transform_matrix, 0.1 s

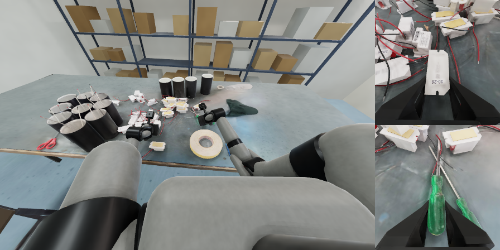R 618 -41 13, 59 24 -77, 38 -92 0, 29. L 541 278 19, 74 -8 -66, -12 -99 0, 42. Base. Camera 64 61 547, 69 0 -72, 0 -100 1
right matrix: 0.708 0.383 0.593 0.618 0.294 -0.924 0.245 -0.041 0.642 0.001 -0.767 0.013; gripper: 0.029
left matrix: 0.657 -0.115 0.745 0.541 -0.080 -0.993 -0.083 0.278 0.749 -0.005 -0.662 0.019; gripper: 0.042
base: 0.000 0.000 0.000

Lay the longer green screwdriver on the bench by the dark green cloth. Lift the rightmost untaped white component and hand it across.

right matrix: 0.719 0.381 0.581 0.613 0.295 -0.925 0.242 -0.041 0.629 -0.003 -0.777 0.018; gripper: 0.000
left matrix: 0.670 -0.124 0.732 0.537 -0.084 -0.992 -0.091 0.274 0.737 0.000 -0.676 0.024; gripper: 0.000
